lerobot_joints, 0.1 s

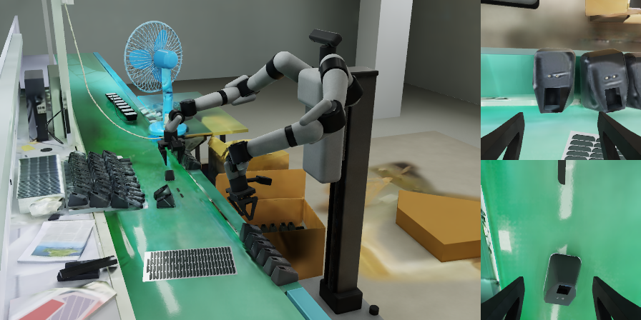R joints -30 52 -28 -92 -26 12 -82, 497 -326 91, 0 7 -100, 100 2 0, 53. L joints -52 50 -61 -86 -36 -57 -77, 387 231 86, -18 16 -97, -7 98 17, 58. Camera 931 1626 822, -33 -88 -34, -94 35 0
{"right_j1.pos": -30.1, "right_j2.pos": 52.4, "right_j3.pos": -27.8, "right_j4.pos": -92.2, "right_j5.pos": -25.9, "right_j6.pos": 12.0, "right_j7.pos": -81.8, "right_grip.pos": 59, "left_j1.pos": -52.4, "left_j2.pos": 49.9, "left_j3.pos": -60.6, "left_j4.pos": -85.7, "left_j5.pos": -35.9, "left_j6.pos": -57.3, "left_j7.pos": -76.8, "left_grip.pos": 64}

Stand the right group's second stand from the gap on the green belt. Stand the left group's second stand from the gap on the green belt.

{"right_j1.pos": -30.1, "right_j2.pos": 57.3, "right_j3.pos": -28.1, "right_j4.pos": -90.7, "right_j5.pos": -24.8, "right_j6.pos": -1.9, "right_j7.pos": -79.8, "right_grip.pos": 61, "left_j1.pos": -52.3, "left_j2.pos": 49.7, "left_j3.pos": -60.3, "left_j4.pos": -85.9, "left_j5.pos": -36.3, "left_j6.pos": -57.3, "left_j7.pos": -76.4, "left_grip.pos": 66}
